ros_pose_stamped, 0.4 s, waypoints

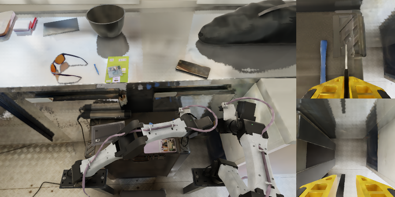R 214 -343 131, 50 2 -86, 4 -100 0, 21. L 251 -176 38, 56 -2 -83, 0 -100 2, 4. Camera -126 15 859, 56 -1 -83, -1 -100 1
right_pose: {position: {x: 0.2140, y: -0.3433, z: 0.1312}, orientation: {x: -0.965, y: -0.019, z: -0.261, w: 0.007}}
right_gripper: {position: 0.0208}
left_pose: {position: {x: 0.2507, y: -0.1756, z: 0.0385}, orientation: {x: 0.957, y: 0.004, z: 0.290, w: 0.010}}
left_gripper: {position: 0.0040}

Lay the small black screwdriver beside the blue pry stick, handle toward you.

right_pose: {position: {x: 0.2140, y: -0.3432, z: 0.1313}, orientation: {x: -0.965, y: -0.019, z: -0.261, w: 0.007}}
right_gripper: {position: 0.0204}
left_pose: {position: {x: 0.2540, y: -0.1758, z: 0.0141}, orientation: {x: 0.950, y: 0.004, z: 0.313, w: -0.013}}
left_gripper: {position: 0.0000}
